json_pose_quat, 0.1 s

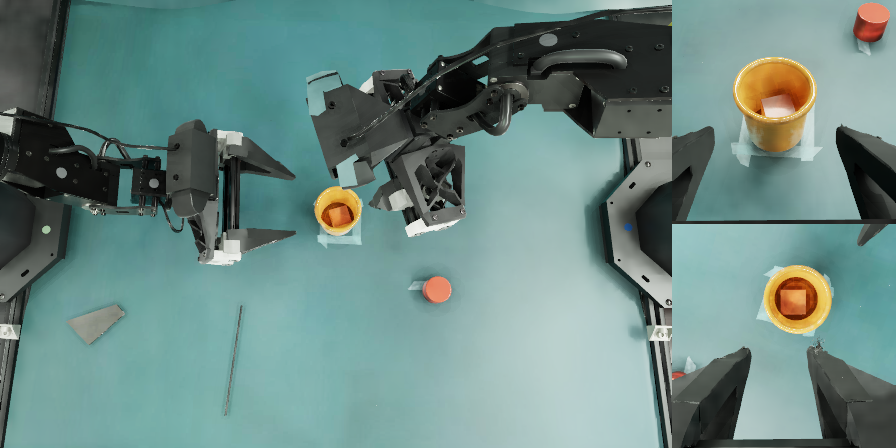R 15 -36 179, -14 38 -92, 95 30 -2, 30. L 15 62 96, 3 -90 -44, -100 -4 1, 65. Camera -137 4 673, 22 -1 -98, 1 -100 1
{"right": {"position": [0.015, -0.036, 0.179], "rotation": [0.171, -0.580, -0.788, -0.115], "gripper": 0.030}, "left": {"position": [0.015, 0.062, 0.096], "rotation": [0.372, 0.614, -0.584, 0.378], "gripper": 0.065}}

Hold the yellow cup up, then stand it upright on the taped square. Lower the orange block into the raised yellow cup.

{"right": {"rotation": [0.170, -0.579, -0.789, -0.115], "gripper": 0.029}, "left": {"position": [0.016, 0.063, 0.099], "rotation": [0.371, 0.615, -0.582, 0.380], "gripper": 0.066}}
